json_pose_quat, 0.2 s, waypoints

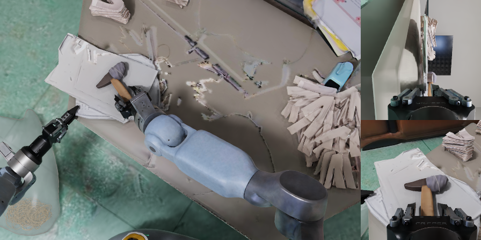R 514 278 42, 47 58 -66, 78 -63 0, 44. L 437 401 13, 90 -44 2, -2 0 100, 16. Camera 120 0 1303, 27 7 -96, 26 -97 0
{"right": {"position": [0.514, 0.278, 0.042], "rotation": [0.177, -0.823, -0.392, -0.371], "gripper": 0.044}, "left": {"position": [0.437, 0.401, 0.013], "rotation": [0.603, 0.595, 0.371, 0.379], "gripper": 0.016}}

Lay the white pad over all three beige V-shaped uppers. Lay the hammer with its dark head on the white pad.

{"right": {"position": [0.514, 0.275, 0.038], "rotation": [0.174, -0.824, -0.393, -0.368], "gripper": 0.046}, "left": {"position": [0.414, 0.423, 0.010], "rotation": [0.601, 0.599, 0.372, 0.377]}}
